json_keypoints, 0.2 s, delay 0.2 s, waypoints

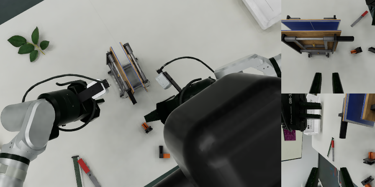R 211 3 197, 25 83 -49, 3 -52 -86, 34. L 345 105 182, -6 -61 -79, -99 11 -1, 17. Camera 156 80 1167, 13 -9 -99, -56 -83 0
{"right": {"points": [180.3, -97.4, 256.1, 209.8, 16.4, 219.9, 211.7, -11.4, 174.0]}, "left": {"points": [352.5, 178.9, 276.4, 326.9, 107.1, 181.9, 363.4, 103.1, 182.2]}}

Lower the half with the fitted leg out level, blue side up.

{"right": {"points": [189.1, -68.0, 273.6, 227.2, 36.4, 220.7, 238.8, -1.0, 183.2]}, "left": {"points": [354.5, 180.2, 275.1, 327.7, 108.0, 181.2, 364.1, 103.7, 181.3]}}
